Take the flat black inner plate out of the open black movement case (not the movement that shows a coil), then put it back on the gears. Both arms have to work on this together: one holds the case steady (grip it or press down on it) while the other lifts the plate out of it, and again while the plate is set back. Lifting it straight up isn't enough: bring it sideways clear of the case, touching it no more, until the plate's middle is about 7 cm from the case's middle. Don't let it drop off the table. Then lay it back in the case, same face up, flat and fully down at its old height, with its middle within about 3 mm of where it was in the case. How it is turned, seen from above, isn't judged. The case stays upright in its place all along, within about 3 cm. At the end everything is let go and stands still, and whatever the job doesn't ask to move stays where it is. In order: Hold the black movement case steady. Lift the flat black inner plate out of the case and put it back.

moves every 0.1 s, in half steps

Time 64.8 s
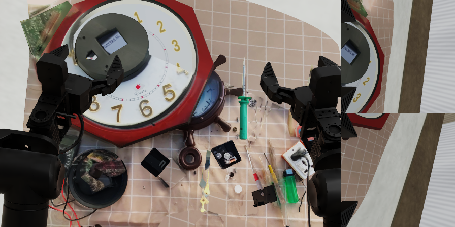C581 R562726320490559580599499513108e573685183 L453728325520557580598497478108e428689189

R491500489500498500500 L505500490500506502500
R480502480500496500500 L510502479498512504500
R463506461498490498500e534486471 L521504462497524508500e435482489
R453508448498486498500e547480464 L528506451497532510500e421474489
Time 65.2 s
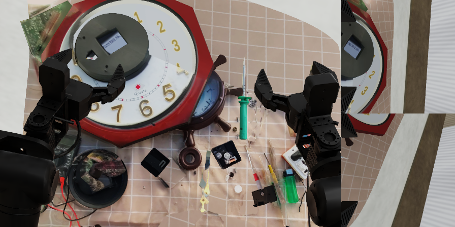C581 R557726315487559580599499517108e575684179 L456729320527559576594500467108e421687188

R466508459498490498500 L519506464499522508500
R464512457498490500500 L523506462499522506500
R456508452498488500500 L530506453497530508500
R464510457496490498500e530482477 L519506464499522508500
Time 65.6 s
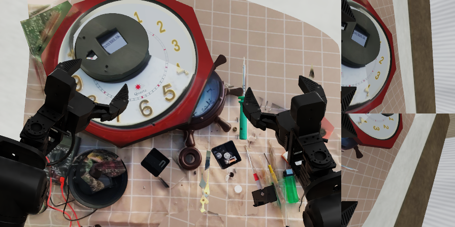C581 R550727306481560578597499524108e579681173 L460730313537561570587504451108e411683187

R462510459498490498500e535482481 L521506464499524508500
R456510452500488498500 L528510451497532510500
R462512459498490500500 L519508464499522508500
R464514459496490500500 L521508464499522508500
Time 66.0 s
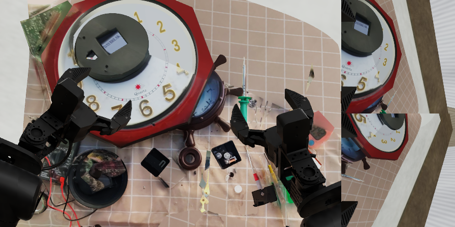C581 R542729299477560576595499530108e584678169 L464731305544565562577508437108e404679187

R460512453498488498500 L526512454497532510500
R465512461498490498500 L519508466497524506500
R464514459498490500500 L519510466497522506500
R458514453498488500500 L526512458499530510500
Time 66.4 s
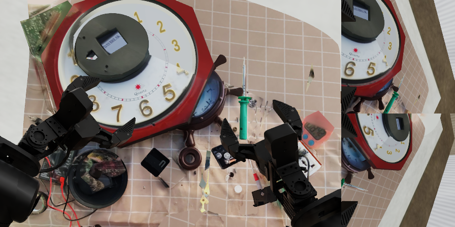C581 R535731291472561574593498537108e586675166 L469734297551569552563511423108e397675190

R469516461498490500500 L518508470501522508500
R467516463498490498500 L519510468499524506500
R460520453498488498500 L525516458497532510500
R449526442496484500500 L526524454497536512500
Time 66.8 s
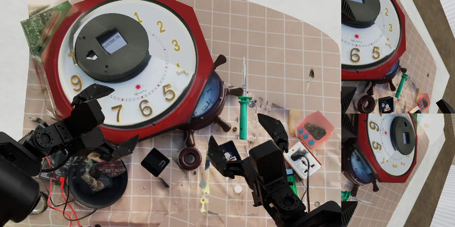C581 R528734283466562571590498544108e588673163 L473736289556573540545513412108e392671195

R453530442496484498500 L528524453497538510500
R455530446498484498500 L524526454495538512500
R453532446498484498500 L522528456497536512500
R455534448496484498500 L523530460497536512500
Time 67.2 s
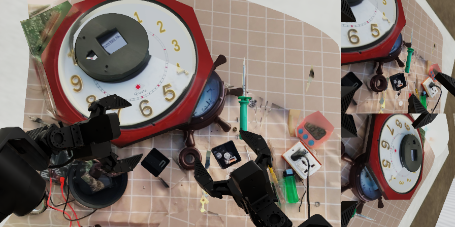C581 R519739273460563566584498554108e590671161 L479742280558578523520513403108e389669203

R456534450496486498500 L521534460497538512500
R460536453496486498500 L519532466497538512500
R460536455496484500500 L517536466497536512500
R465536461498484500500 L516538471497536510500
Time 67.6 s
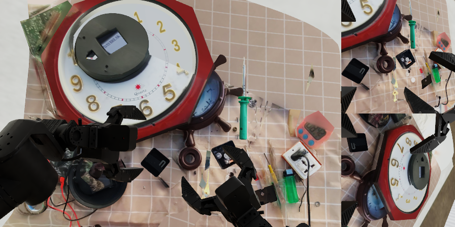C581 R511746264453565560579499562108e591671162 L483749272555583505492512401108e390670211

R467538463498486498500 L516538473495536510500
R469540463498484498500 L512540479497536512500
R469536467500484498500 L513538483499536512500
R484524481500490498500 L505524490499522508500
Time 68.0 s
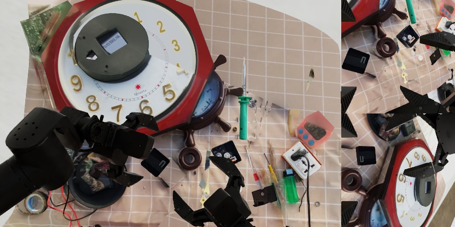C581 R505753258448566555572499569108e591672164 L485756267548587491468508406108e395673219

R485522483498492500500 L503520494499520506500
R485522485500492500500 L503524492497524506500
R485524483498490498500 L505524494497522506500
R491514491498494500500 L500514500500512504500
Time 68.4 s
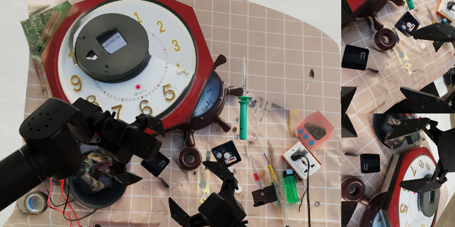C581 R502757255446566551568500573108e591673165 L486760266542589483454505411108e399674224

R494510495500496500500 L500512498500512504500
R493514493500494498500 L500514496499514506500
R493514491500492498500 L502514498499514506500
R493512493500494500500 L502512500498514504500
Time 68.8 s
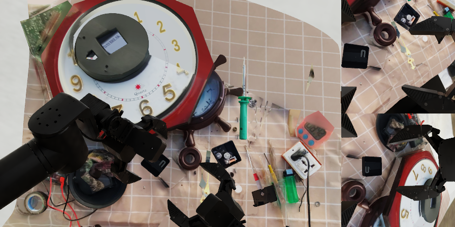C581 R501759253444567549566500575108e591673167 L486762265538590479446503416108e402675227

R493512493500494500500 L500512498498514504500
R493512493500494500500 L500512500501514506500
R496510494500494498500 L500510498501514506500
R498508496 L502506500498508502500
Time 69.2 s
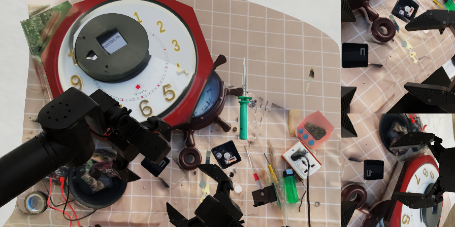C581 R500761252443567547563500578108e591674168 L487764264533591475438500421108e405676230

hold
hold
hold
hold
L498498496500496498500
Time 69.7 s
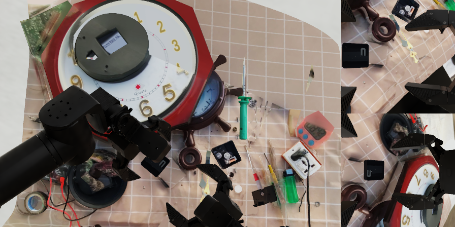C581 R500761252443567547563499578108e591674168 L487764265533591474438500421108e405676230

L496498494502488496500
L491496491501476494500
L491494485501468490500
L488494481501464490500
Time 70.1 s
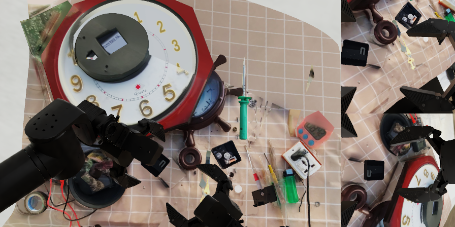C581 R500761252443567547563499578108e591674168 L485764263542589482453504412108e399675223

L486496481499464490500
L488496481501464490500
L485498483501464490500
L486498479499464490500
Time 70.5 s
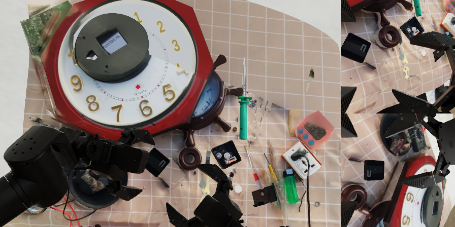C581 R500761252443567547563499578108e591674168 L483763260551586495478507403108e393672212

L485498483501464490500
L486498481501464490500
L484500481499464490500
R496500504498500498500 L486502481499464490500
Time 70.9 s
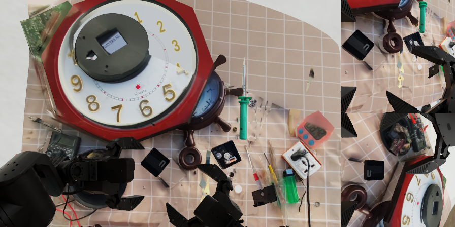C581 R500762252443568546562499578108e590674168 L481762257558581510505509401108e388669201

R495500506496500494500 L485504483501464490500
R483496515491500491500 L485504483501464490500
R476498520487502487500 L485504483499464490500
R472494526489502485500 L489504483499464490500
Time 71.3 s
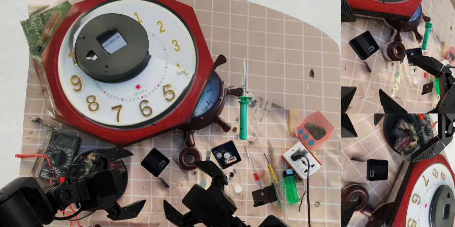C581 R499764253450577540563500578108e586678171 L478763255559577526531508405108e388666190

R472492524489500485500 L489504485501464490500
R472494522487500485500 L489504485501464490500
R472494524489502485500 L487506485499464490500
R479492518493500493500 L491506489499478494500
